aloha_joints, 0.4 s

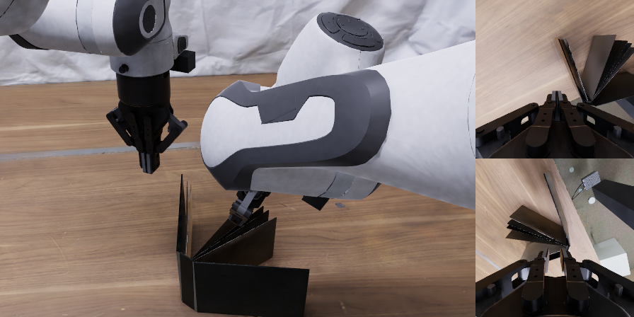R joints 13 -32 15 -163 33 146 77, 352 -56 234, 20 29 -94, -86 51 -3, 18. L joints 3 6 -23 -121 0 116 -38, 480 76 220, -18 3 -98, -45 -89 6, 1. Camera -208 4 824, 75 -7 -66, -9 -100 0
[0.049, 0.097, -0.394, -2.111, 0.007, 2.021, -0.658, 0.01, 0.225, -0.561, 0.261, -2.851, 0.574, 2.555, 1.339, 0.21]

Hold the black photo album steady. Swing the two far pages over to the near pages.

[-0.017, 0.319, -0.386, -1.894, 0.059, 1.961, -0.975, 0.01, 0.329, -0.397, 0.322, -2.851, 0.765, 2.805, 1.405, 0.22]
